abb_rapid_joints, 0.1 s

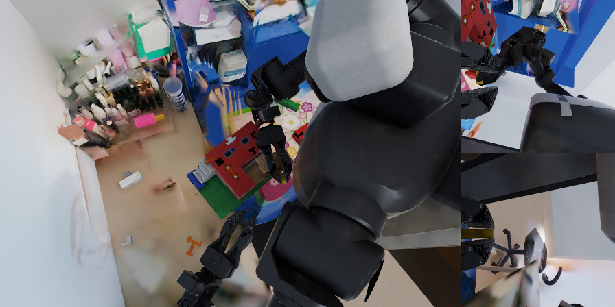R joints -28 -42 72 -103 -17 -10 74, 91 25 141, -72 61 -34, 66 75 -4, 14. L joints 12 73 -57 -93 69 -55 -75, 128 187 217, -4 -99 17, -96 8 27, 20. Camera 111 304 1000, 17 -30 -94, -86 -51 0
T_ROB_R: MoveAbsJ [-28.2,-41.6,72.2,-103.1,-17.3,-10.2,73.9], vmax, fine, tool0;
T_ROB_R: g_MoveTo 14.0;
T_ROB_L: MoveAbsJ [12.4,72.8,-57.2,-92.9,68.6,-54.9,-75.1], vmax, fine, tool0;
T_ROB_L: g_MoveTo 19.8;

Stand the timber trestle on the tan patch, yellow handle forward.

T_ROB_R: MoveAbsJ [-31.7,-37.5,74.5,-103.7,-6.4,-8.3,78.5], vmax, fine, tool0;
T_ROB_R: g_MoveTo 0.0;
T_ROB_L: MoveAbsJ [12.8,73.3,-57.0,-92.8,68.7,-55.3,-75.3], vmax, fine, tool0;
T_ROB_L: g_MoveTo 19.7;
